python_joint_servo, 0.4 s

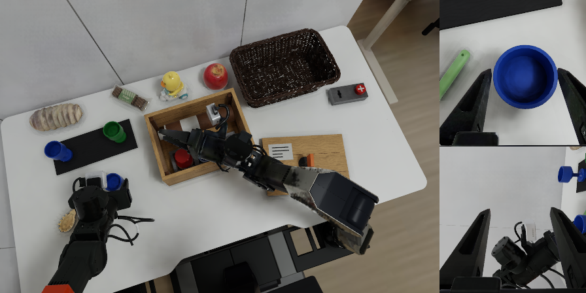R joints 43 118 -61 -56 14 91, 370 62 213, 57 82 2, 4 -1 -100, 54. L joints -15 94 -39 -7 4 -4, 339 249 60, 69 -12 -71, -17 -99 0, 60. Camera 132 9 855, 26 -9 -96, -31 -95 0
right.servo_j([0.742, 2.059, -1.072, -0.983, 0.243, 1.589])
right.gripper.move(0.054)
left.servo_j([-0.261, 1.649, -0.673, -0.122, 0.072, -0.078])
left.gripper.move(0.060)

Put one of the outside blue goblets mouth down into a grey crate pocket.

left.servo_j([-0.258, 1.651, -0.674, -0.126, 0.069, -0.075])
left.gripper.move(0.020)
